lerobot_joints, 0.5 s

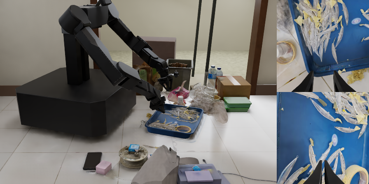R joints -42 1 93 -49 -12 10 25, 433 97 81, 39 39 -83, 89 5 44, 3. L joints 25 -41 -56 90 48 26 -55, 421 259 177, 34 -3 -94, -25 -97 -6, 28. Camera 904 -1666 876, -32 88 -34, 94 34 0
{"right_j1.pos": -41.8, "right_j2.pos": 1.0, "right_j3.pos": 93.4, "right_j4.pos": -48.8, "right_j5.pos": -11.9, "right_j6.pos": 10.0, "right_j7.pos": 24.9, "right_grip.pos": 3, "left_j1.pos": 25.0, "left_j2.pos": -41.1, "left_j3.pos": -55.9, "left_j4.pos": 90.0, "left_j5.pos": 48.3, "left_j6.pos": 25.7, "left_j7.pos": -55.5, "left_grip.pos": 28}

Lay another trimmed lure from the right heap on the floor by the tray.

{"right_j1.pos": -41.8, "right_j2.pos": 1.0, "right_j3.pos": 93.3, "right_j4.pos": -48.7, "right_j5.pos": -11.9, "right_j6.pos": 9.8, "right_j7.pos": 24.4, "right_grip.pos": 22, "left_j1.pos": 25.0, "left_j2.pos": -41.1, "left_j3.pos": -55.9, "left_j4.pos": 90.0, "left_j5.pos": 48.3, "left_j6.pos": 25.7, "left_j7.pos": -55.5, "left_grip.pos": 30}
